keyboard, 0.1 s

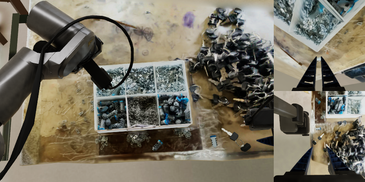R 304 704 125, -26 97 -2, -9 0 100, 49. L -149 769 339, 1 98 19, -74 14 -66, 13. Camera 830, 0 95 30, 100 0 0

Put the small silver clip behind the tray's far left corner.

L> d4 f3 w8 x13
